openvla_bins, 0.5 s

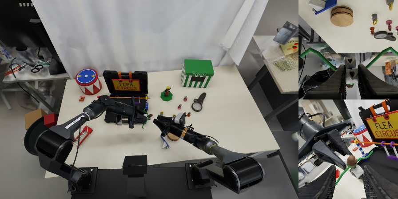R 45 102 786, -85 -40 35, 49 -32 81, 35. L -30 85 812, 82 30 49, -2 -84 55, 16. Camera 950, 0 -54 -84

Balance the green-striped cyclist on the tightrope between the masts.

110 121 134 127 134 136 92 128 128 128 128 128 128 2
